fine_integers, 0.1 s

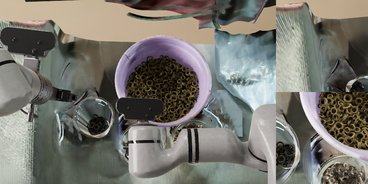R 261 -8 102, 14 -1 -99, -6 -100 0, 4. L 364 189 252, 20 -3 -98, -17 -99 0, 64. Camera 113 12 1063, 30 -1 -95, -4 -100 0
26117,-775,10201,31245,-908,2262,414,36447,18943,25176,30975,-2627,3247,6400

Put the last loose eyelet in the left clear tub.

26109,-782,8773,31248,-908,2264,0,36447,18941,25176,30985,-2624,3247,6414
